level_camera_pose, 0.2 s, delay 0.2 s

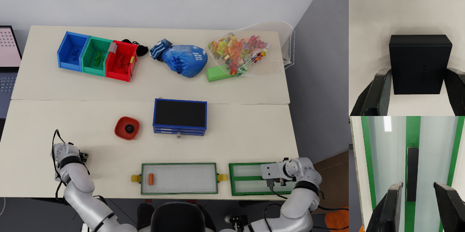R 375 949 157, -13 99 3, -5 -4 100, 30. L -346 998 221, 2 100 9, -97 0 24, 46. Camera 1018, 2 93 37, 100 -2 0
R594737289487599503495496600030 L413750305502600509403500524046

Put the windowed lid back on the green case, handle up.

R595738288483599501499499600030 L414750305502600509403500524000
